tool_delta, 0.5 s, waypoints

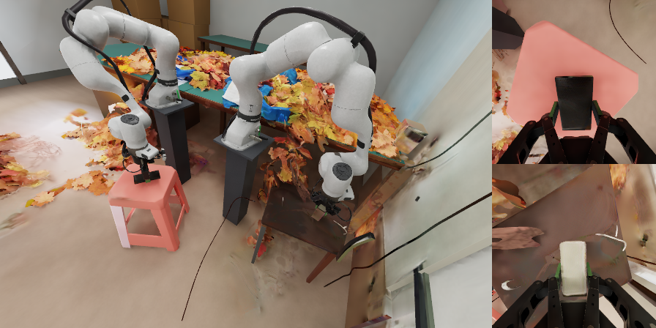R 479 741 553, 22 96 19, 68 -1 -73, 42. L -444 765 703, -1 100 -1, 48 0 -88, 66. Camera 832, 8 65 75, 99 -12 0

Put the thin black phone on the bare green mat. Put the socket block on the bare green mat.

R554490350502498499460 L546481353501502487460
